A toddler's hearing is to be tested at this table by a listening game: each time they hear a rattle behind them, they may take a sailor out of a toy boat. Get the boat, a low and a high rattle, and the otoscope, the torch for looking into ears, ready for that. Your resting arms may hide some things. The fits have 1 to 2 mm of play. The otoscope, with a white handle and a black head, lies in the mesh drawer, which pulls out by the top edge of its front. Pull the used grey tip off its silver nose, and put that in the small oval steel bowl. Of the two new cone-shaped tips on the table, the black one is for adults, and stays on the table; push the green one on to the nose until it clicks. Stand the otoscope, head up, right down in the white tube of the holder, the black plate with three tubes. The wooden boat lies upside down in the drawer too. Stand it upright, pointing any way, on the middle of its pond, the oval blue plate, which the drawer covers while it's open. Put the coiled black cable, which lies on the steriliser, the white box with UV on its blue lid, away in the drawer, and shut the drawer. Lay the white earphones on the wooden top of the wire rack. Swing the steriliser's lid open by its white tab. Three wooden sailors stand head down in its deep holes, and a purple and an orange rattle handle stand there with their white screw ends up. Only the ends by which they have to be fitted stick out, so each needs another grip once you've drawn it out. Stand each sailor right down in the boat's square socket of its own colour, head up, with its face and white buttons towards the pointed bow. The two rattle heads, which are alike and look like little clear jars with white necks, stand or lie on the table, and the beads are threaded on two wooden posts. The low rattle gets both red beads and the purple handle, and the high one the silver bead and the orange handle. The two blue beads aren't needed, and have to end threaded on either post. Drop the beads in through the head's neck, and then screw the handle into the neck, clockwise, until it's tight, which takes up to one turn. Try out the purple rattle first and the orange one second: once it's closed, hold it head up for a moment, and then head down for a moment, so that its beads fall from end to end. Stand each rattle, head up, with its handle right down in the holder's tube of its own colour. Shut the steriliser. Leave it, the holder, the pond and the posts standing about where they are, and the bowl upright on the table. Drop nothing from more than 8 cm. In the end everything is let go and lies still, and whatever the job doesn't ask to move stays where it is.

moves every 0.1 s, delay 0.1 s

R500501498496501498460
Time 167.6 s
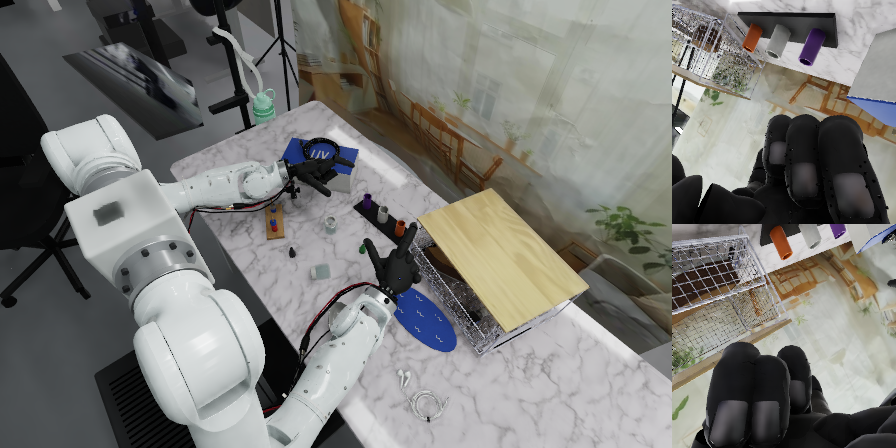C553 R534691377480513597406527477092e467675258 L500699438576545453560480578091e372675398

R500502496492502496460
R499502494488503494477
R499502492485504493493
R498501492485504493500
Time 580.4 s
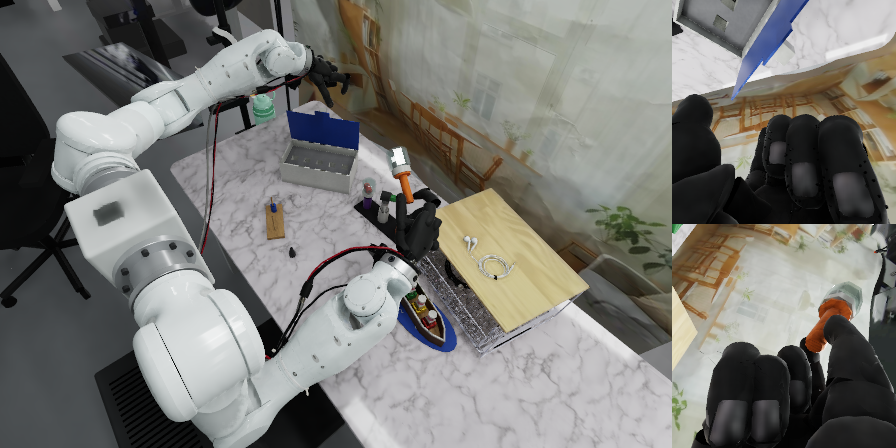C553 R536641376475456586406491468015e452681281 L494663496523596483554502584059e391635440

R500499500508495505490 L474522518497494499500
R501500500505497504490 L482516512498496499500
R500499499506496504490 L486512509498497499500
R500498499508495504490 L487511509498497499500
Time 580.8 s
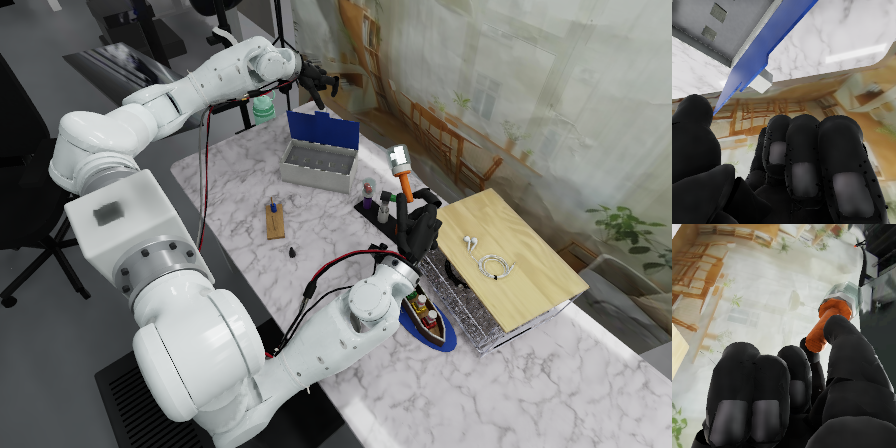C553 R536641376473444579409487460015e452681284 L486670501527594481549504587059e385636439

R501499499507496504490 L486511509498497499500
R500499500506497504490 L489509507
R500498500505498503490 L491508506499498500500
R500498499509495505490 L495505503
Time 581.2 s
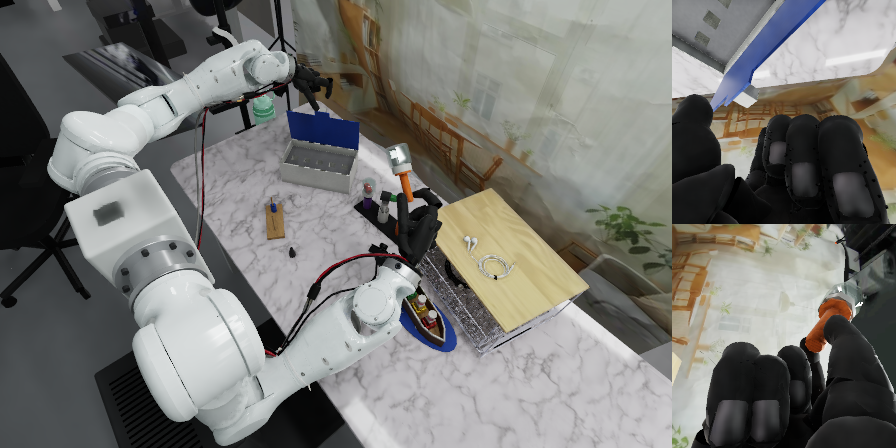C553 R536640376473437573412486455015e452681285 L482673504528594480547505588059e383637438

R500497498513492508490 L498502501
R501499499514492510490
R501498499515492510490
R500498500515492509490e503500507
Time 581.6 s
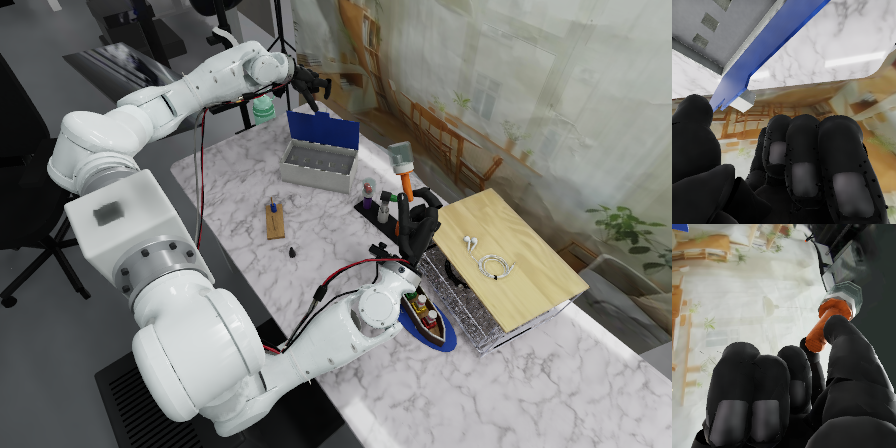C553 R536639375476419554420485442015e452681289 L482674504528594480546505589059e382637438

R500498500515492509490e504500507
R499498501514491509490
R499497500515491509490
R499497500515492509490
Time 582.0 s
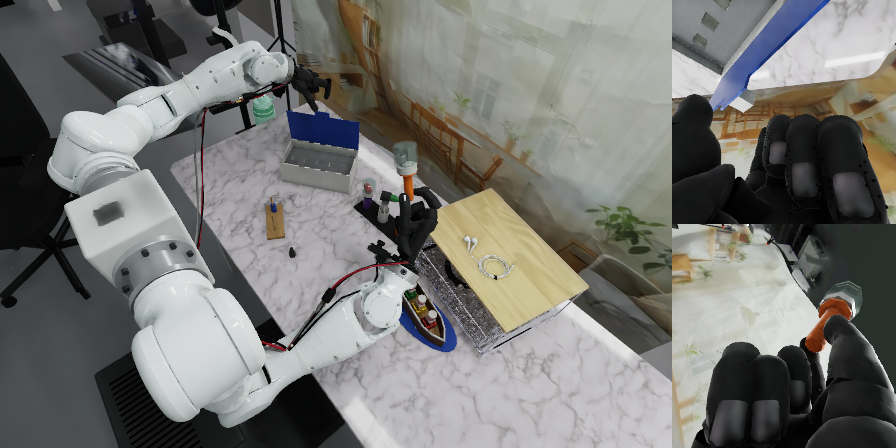C553 R536638374483407532430488430015e452680293 L482674505528594480546505589059e382637438

R500498500515492510490
R499498500512493508490
R499498501509494506490e504500501
R499499501505497503490e505501497
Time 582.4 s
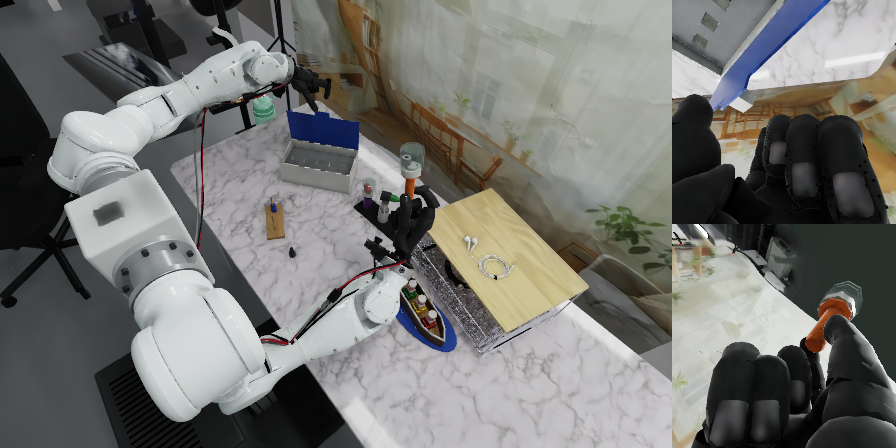C553 R536637374494401514439493421015e452680297 L482674505528594480546505589059e382637438

R499500502
hold
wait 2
L499509498
L499518495
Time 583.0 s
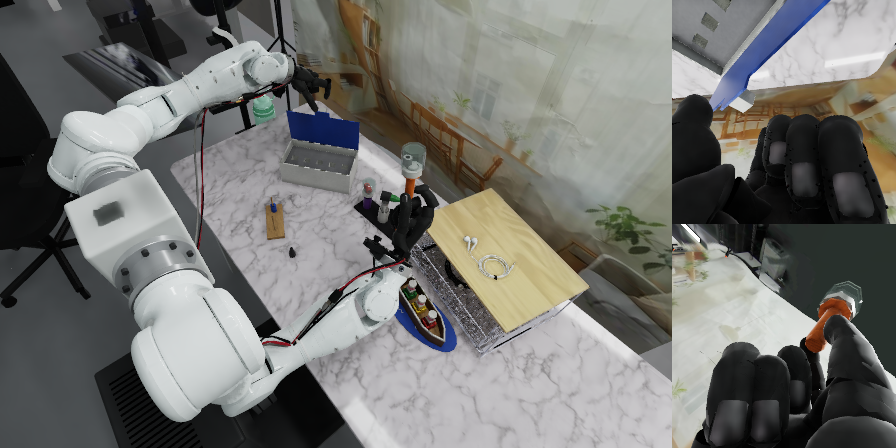C553 R536637374494401513439493421015e453680296 L482674505529594480546505589059e382637438

L497520490
L497518488
L496512484
Re504501493 L494507480
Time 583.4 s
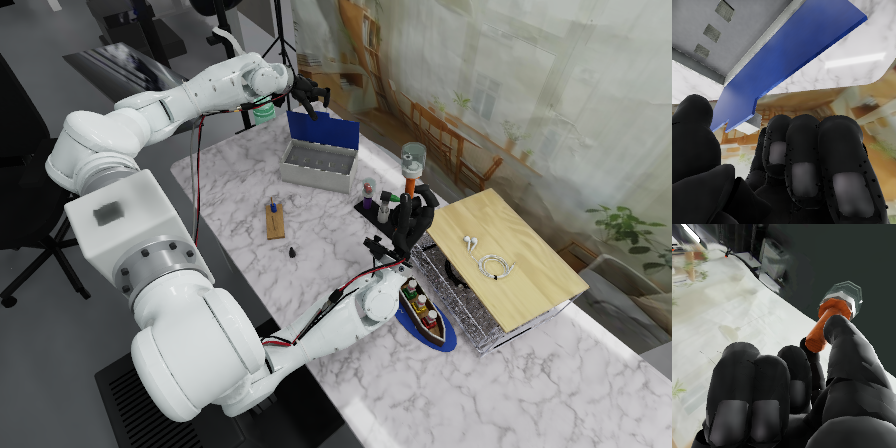C553 R536637374494401513439493421015e454680295 L480681500529594480545505589059e378639437

R499502500497500496490e510502490 L492504472
R498504501494499492490 L490505466
R500503500496500495490 L493505476
R502503499494500492490 L494508477
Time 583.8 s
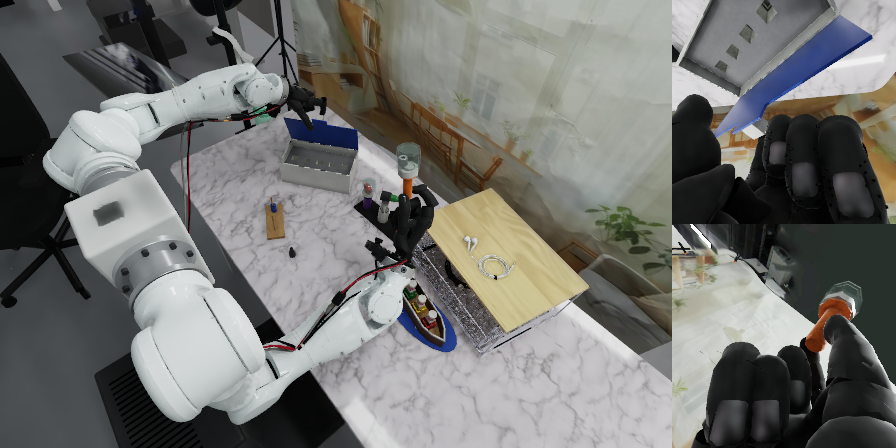C553 R536638374487402517439494421015e456681293 L478682491529594480545505589060e371639435

R501506500491500487490 L492510471
R502504499494501491490 L494509477
R502504500493501491490 L494513478
R500506501490500487490 L492516474
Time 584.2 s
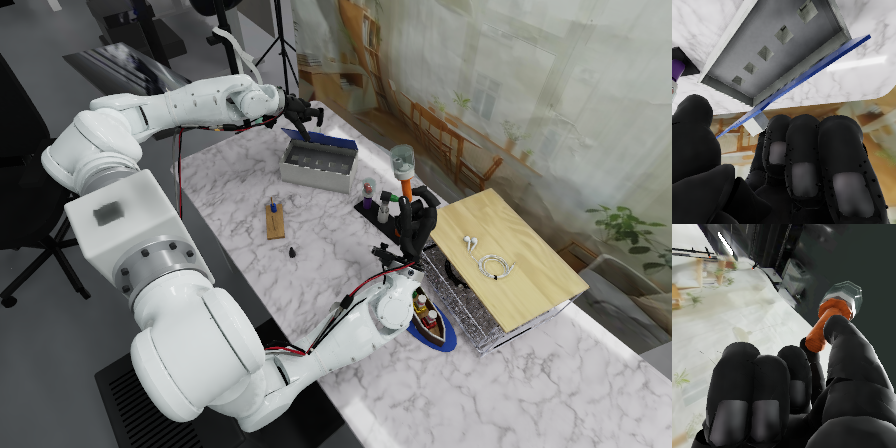C553 R535639375474407526439495421015e462681290 L476685482529594480545505589060e366638434

R502503499493500491490 L494515478
R502503499493500491490 L494518480
R500506500490500487490 L493522478
R501503499494501491490 L494519481
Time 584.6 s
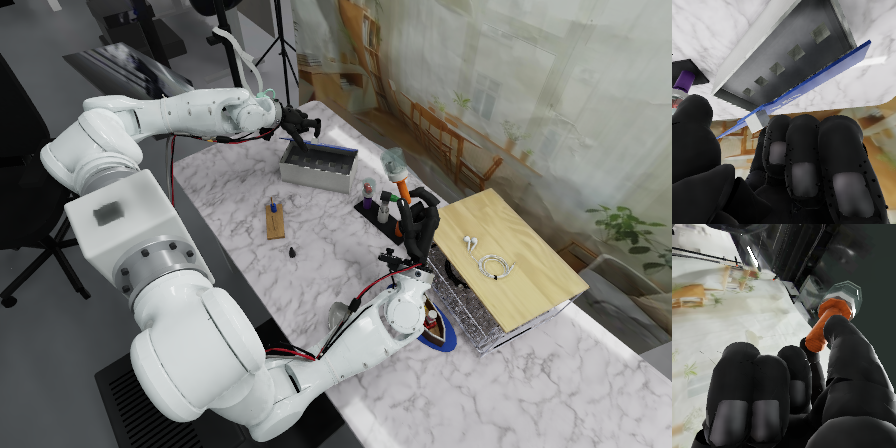C553 R535642375457418539438496422015e468680286 L473692473530594481545504589060e362638432

R501503499494501491490 L495522483
R500506501490500487490 L495526483
R502502499493500490490 L496522484
R501502499493500490490 L497523486
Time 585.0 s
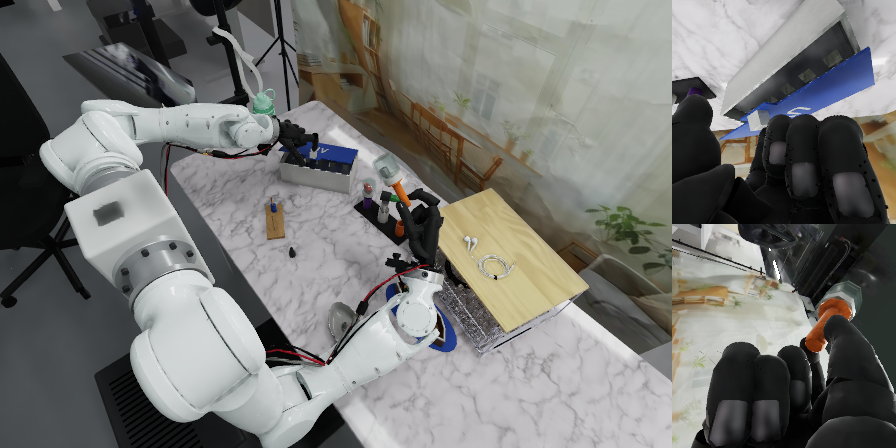C553 R535644375446429546437497422015e474679282 L471701467528594480545505589060e360640430

R500506501490500487490 L498526488
R500505500489500484490 L497522489
R499504500489500484490 L498510494
R499504500489500484490 L501501499
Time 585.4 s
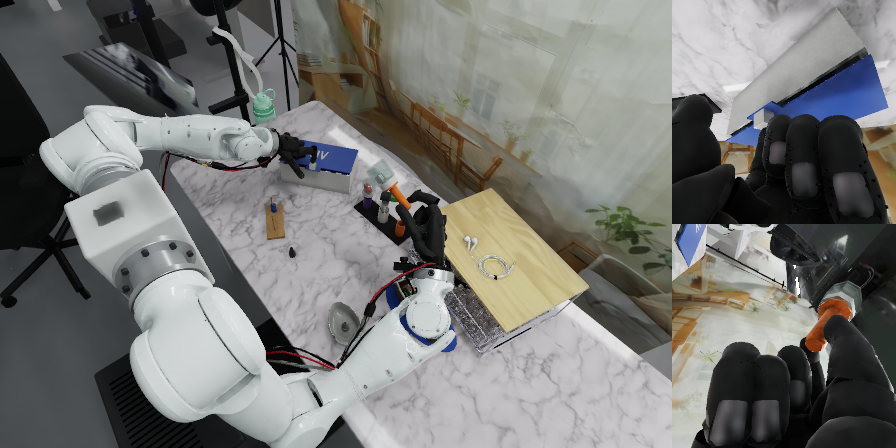C553 R535647376434450556437498423015e480677278 L471707464528594480546505589060e360642429

R499504501489499484490
R499503501489499484490
R499503501489499484490
R499504500489499484490
